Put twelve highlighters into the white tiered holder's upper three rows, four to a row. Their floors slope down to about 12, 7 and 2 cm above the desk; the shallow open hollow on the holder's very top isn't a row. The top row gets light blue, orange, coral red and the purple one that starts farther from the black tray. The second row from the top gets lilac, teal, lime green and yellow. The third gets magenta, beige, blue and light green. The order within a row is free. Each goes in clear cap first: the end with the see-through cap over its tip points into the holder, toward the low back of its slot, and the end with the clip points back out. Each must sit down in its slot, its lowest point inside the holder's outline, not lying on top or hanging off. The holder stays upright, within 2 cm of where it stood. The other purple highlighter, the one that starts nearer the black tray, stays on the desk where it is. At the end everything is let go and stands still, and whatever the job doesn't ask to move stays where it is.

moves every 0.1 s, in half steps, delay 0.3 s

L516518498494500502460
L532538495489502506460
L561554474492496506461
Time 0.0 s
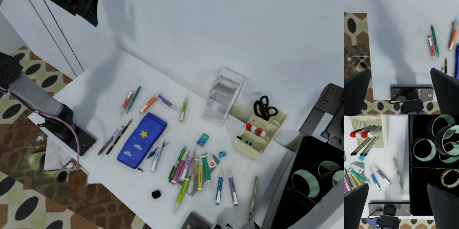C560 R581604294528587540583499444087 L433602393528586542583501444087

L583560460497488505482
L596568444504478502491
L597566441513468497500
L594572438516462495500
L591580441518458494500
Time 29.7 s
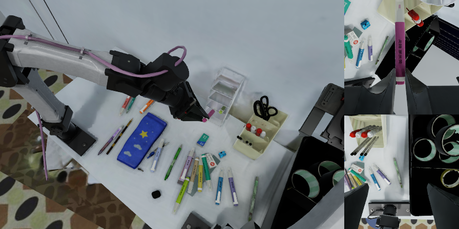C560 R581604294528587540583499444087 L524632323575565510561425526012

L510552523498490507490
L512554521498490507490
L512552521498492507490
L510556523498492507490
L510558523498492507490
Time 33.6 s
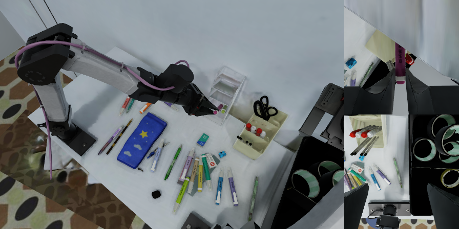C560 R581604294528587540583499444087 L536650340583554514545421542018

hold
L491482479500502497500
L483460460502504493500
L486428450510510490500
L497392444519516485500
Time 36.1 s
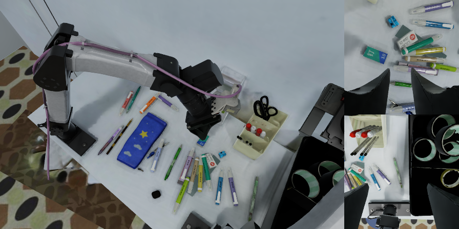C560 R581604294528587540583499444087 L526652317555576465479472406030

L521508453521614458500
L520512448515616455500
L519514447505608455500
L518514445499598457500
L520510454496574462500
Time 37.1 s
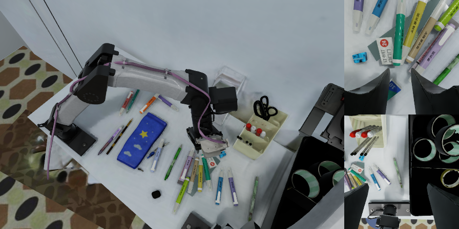C560 R581604294528587540583499444087 L526666307516576437403501477030

L511480479494510489500
L514480479494508489500
L511484481497506492500
L508488488498504494500
L506494495
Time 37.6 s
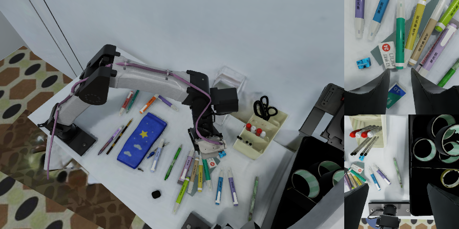C560 R581604294528587540583499444087 L526665306516574435402505482030

hold
hold
hold
L506516501500500503500
L510530500499500506500
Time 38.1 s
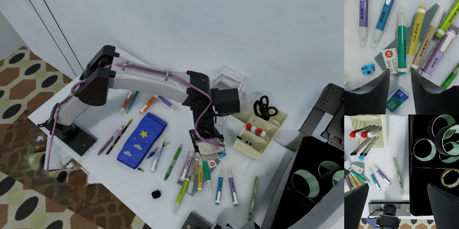C560 R581604294528587540583499444087 L527663304516573433401508485030

L506532501499500506500
L498534501499500508500
L496528501501500507500
L497524500501500507500
L496524501501500507500
L496522501501500507500
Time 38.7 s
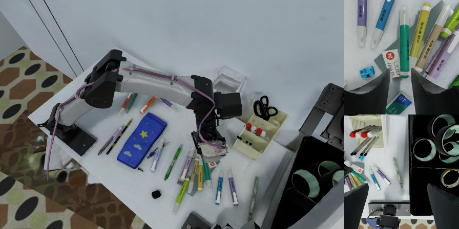C560 R581604294528587540583499444087 L529668303514573433401506485030

L493522501501500507500
L493522501501500507500
L491520502501500507500
L493514501
L493508501
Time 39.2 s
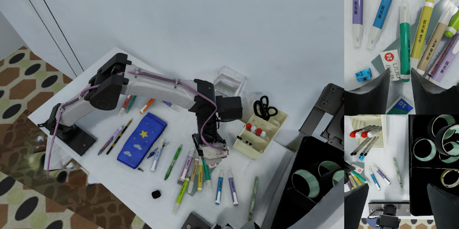C560 R581604294528587540583499444087 L529672303513573433401503485030

L494504502
L494504502
L493504501
L496504501
L496504501
L498504501
hold
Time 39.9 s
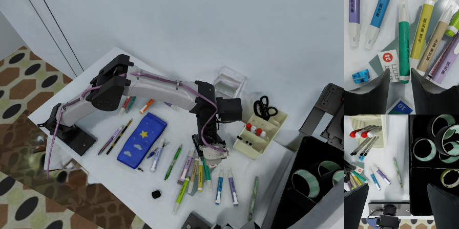C560 R581604294528587540583499444087 L529673303512573433401502485030

hold
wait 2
L500500500500500500470
L498500501500500500470
L498502501500500500486
L498502501500500500486
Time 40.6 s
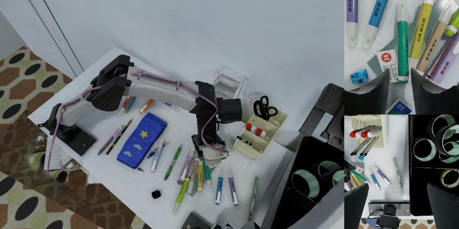C560 R581604294528587540583499444087 L529674303511573433401501485023

L498502501500500500486
L494480502500500497490
L490458500501500494490
L484432505498490494490
L480404511496482495490
L487390516488456507490
L494392518482434519490
L489408519473418534490
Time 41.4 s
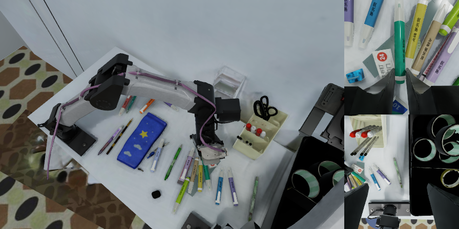C560 R581604294528587540583499444087 L527672303510574433401500484015

L484422515466410544490
L483424508460408547490
L482418504458408546490
L482412506455408543490
L485410510455406540490
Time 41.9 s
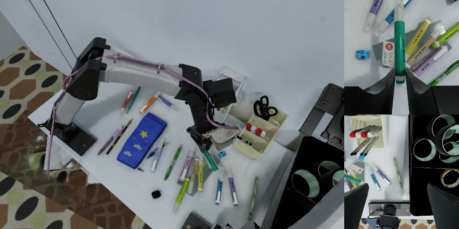C560 R581604294528587540583499444087 L527658306529569434415486448015

L485410517456404538490
L485412520455402536490
L487416523455402533490
L489418524455400533490
L491422525455400530490
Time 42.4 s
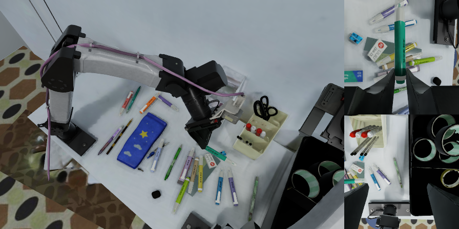C560 R581604294528587540583499444087 L526646306550561439459455421015

L494426525454398529490
L493428523453398524490
L495430522451398521490
L493430521450400517490
L496432524448400515490
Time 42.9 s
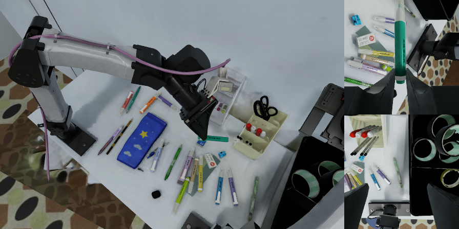C560 R581604294528587540583499444087 L524634309568560458515432428015

L492434529447398514490
L488438533446398512490
L489440541444396506490
L490442549443396502490
L509470559456414499490
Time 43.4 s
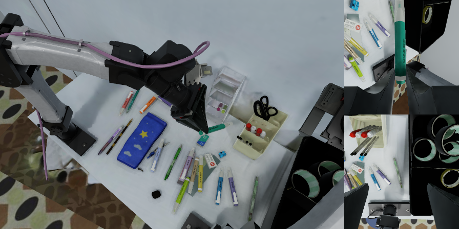C560 R581604294528587540583499444087 L522624310576562481556422471015

L528494567468434498490
L531506562482456496490
L531514552490472497490
L521506539496480495490
L512496528499486496490
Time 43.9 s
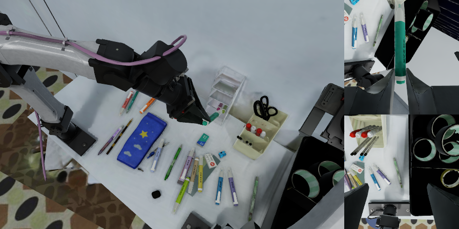C560 R581604294528587540583499444087 L523620315577564500563425520015

L505490522501488494490
L503490520501488494490
L503490520501488494490
L502492522502490496490
L499494518500490497490
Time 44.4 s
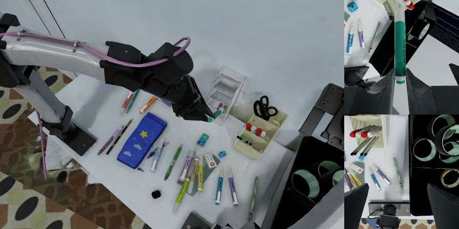C560 R581604294528587540583499444087 L526622318576564503562426526015

L498496514502494499490
L498496507
L497496502
L496496501
L497496500
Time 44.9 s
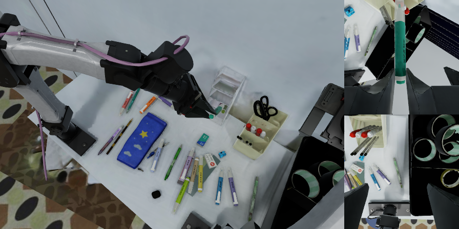C560 R581604294528587540583499444087 L526621320577563507559425528015

L497496500
L497494500
L497494500
L499494498
L499496498
hold
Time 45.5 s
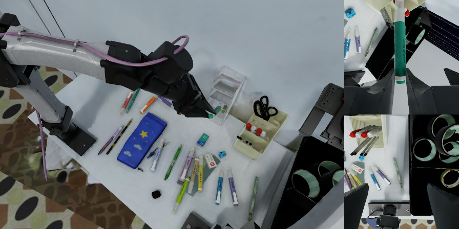C560 R581604294528587540583499444087 L526622321577563507559425528015

hold
L506508511500498500490
L513516526498494501490
L521526537501492502490
L529536540501492502490
L535552538501494504490
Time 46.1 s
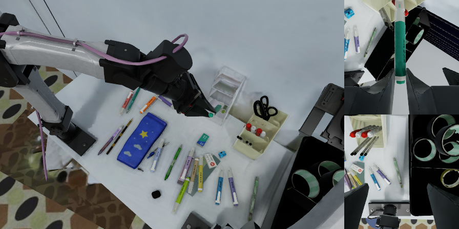C560 R581604294528587540583499444087 L526621322578563508558424529015

L535564538502494509490
L535576538500500510490
L534578537502504509490
L525566526502506509490
L520562515500510510490
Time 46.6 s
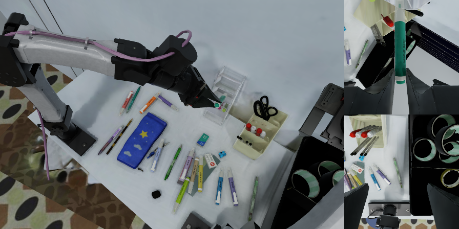C560 R581604294528587540583499444087 L532624331578561513554423533015

L521554511501512507490
L523552513499512506490
L520550509499512506490
L517542502501512504490
L516538498500510503490
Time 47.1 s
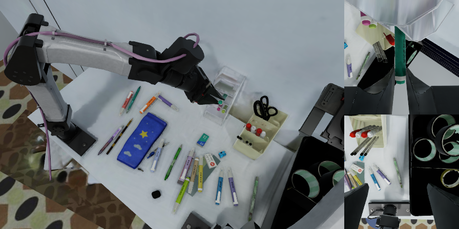C560 R581604294528587540583499444087 L536632338578562514555423533015

L514536499500510503490
L512542503499508506490
L512544506499508506490
L510540497499508506490
L508534488501508507490
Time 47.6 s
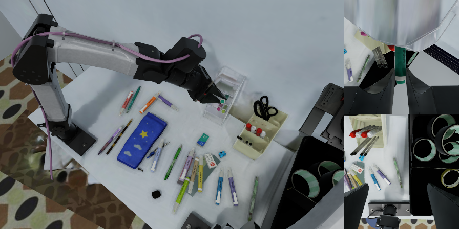C560 R581604294528587540583499444087 L538634340579561511555423532015

L506532485501508507490
L507530487499508506490
L507530487499508506490
L507530487499508506490
L507530487501506507490
L507530487501506507490
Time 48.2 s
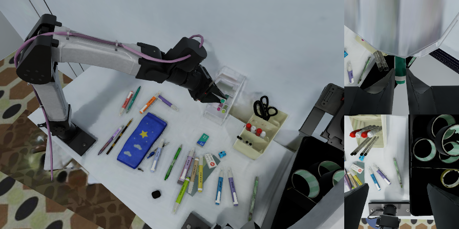C560 R581604294528587540583499444087 L539635341579561510555423531015

L507522492501506504490
L503508495
L503496495
L503494498
L504494499
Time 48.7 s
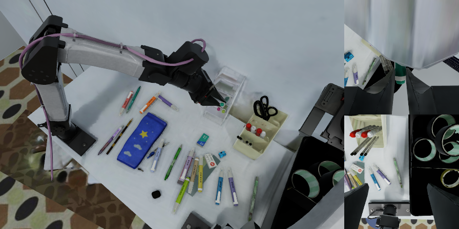C560 R581604294528587540583499444087 L539640341577563509558425530015

L503494500
L503494500
L503494500
L503494500
L503496500
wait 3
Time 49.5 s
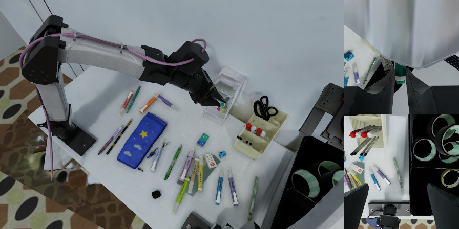C560 R581604294528587540583499444087 L539640341577563508558424530015

hold
L500500500500498500514
L500500500500498500508
L500500500500498500505
hold
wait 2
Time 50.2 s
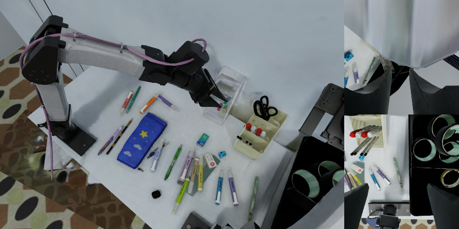C560 R581604294528587540583499444087 L540639341577563508558424530024

hold
L493474485499502496500
L488448472501502492500
L492432445504506492500
L495416430505506493500
L487484413513510520508
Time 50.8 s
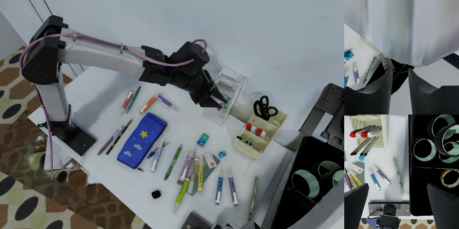C560 R581604294528587540583499444087 L540639339577563507559424529022

L474560403522512547508
L465608398530514560505
L462632397535516564500
L454618404537518560500
L456594410537518553500
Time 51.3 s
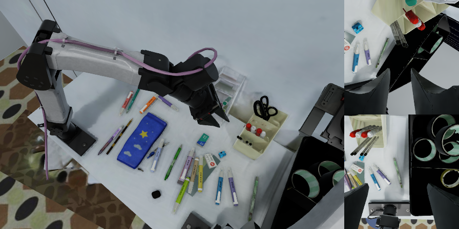C560 R581604294528587540583499444087 L536639319566575503573434518030

L464568432532516541500
L467558449529512533500
L477546477523506523500
L488536494517502515500
L493522508511498507500
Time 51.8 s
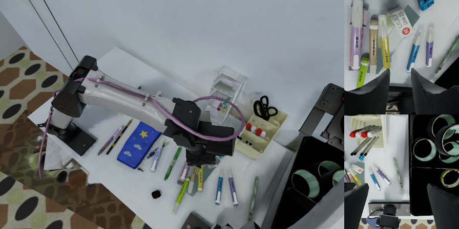C560 R581604294528587540583499444087 L525661295530595513595471494030

L496512514508498504500
L496506514507498502500
L494506512507498502500
L494506512507498502500
L492506512505498503500
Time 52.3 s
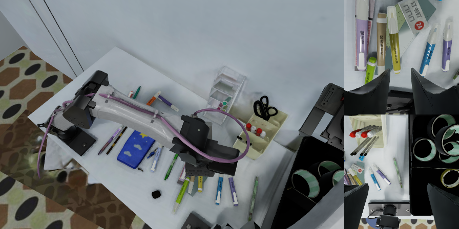C560 R581604294528587540583499444087 L523666292523596518597479489030

L495506509505498503500
L495506507
L498504504
hold
hold
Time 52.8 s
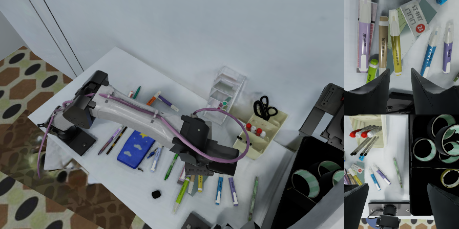C560 R581604294528587540583499444087 L523667293522595520597480489030

hold
L503512498501500502495
L506526498501498504495
L503536500502498506500
L500536500503498508500
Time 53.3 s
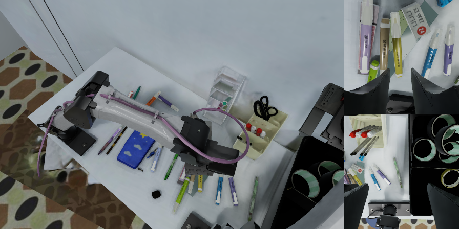C560 R581604294528587540583499444087 L523667293522595521597480489029

L500522500
L503516500
L503514500501500502500
L502516499
L502518499
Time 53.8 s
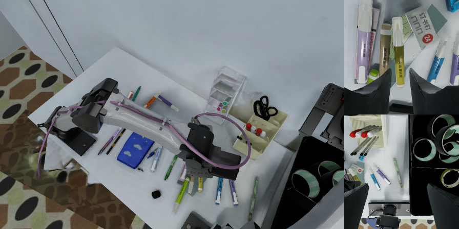C560 R581604294528587540583499444087 L523673293518596523598484490026

L502516499500500503500
L502516499
L503514498
L502510499
L502504499
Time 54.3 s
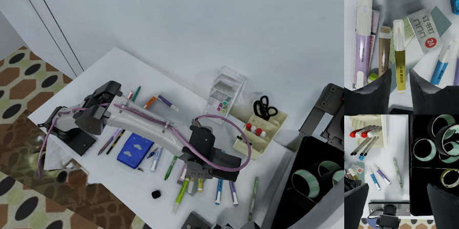C560 R581604294528587540583499444087 L523676293516596524598486490026

hold
hold
L502502499500500500475
L502502499500500500475
L502502499500500500488
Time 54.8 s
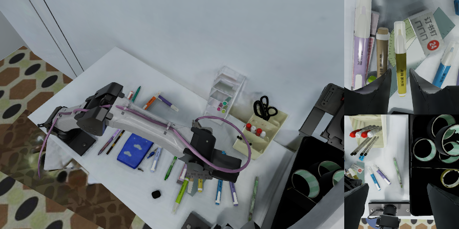C560 R581604294528587540583499444087 L523677293515596524599487490026

L500502500500500500488
L500502500500500500488
L496480501499500498490
L492458503498500494490
L488434530497498492490
L482412558498498491490
L473418595499510496490
L465440630502524503490
L450464652505534509490
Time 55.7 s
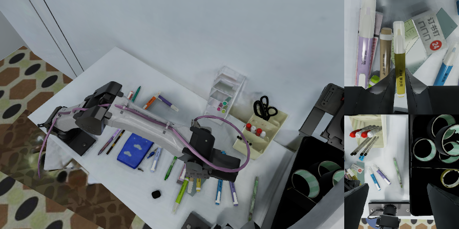C560 R581604294528587540583499444087 L522676294515596524599487490013

L438476654502542512490
L435482646503546510490
L440482640506548508490
L452500604507546509490
L463520573507542512490
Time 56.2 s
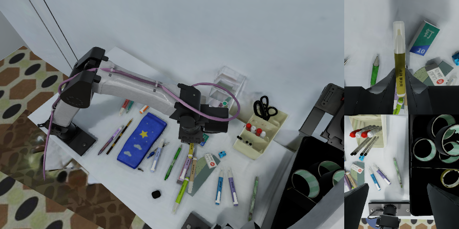C560 R581604294528587540583499444087 L516670323515596525598490482013

L473530534503532513490
L477536510500524516490
L480538501497516515490
L483538498497510512490
L489518499498506507490
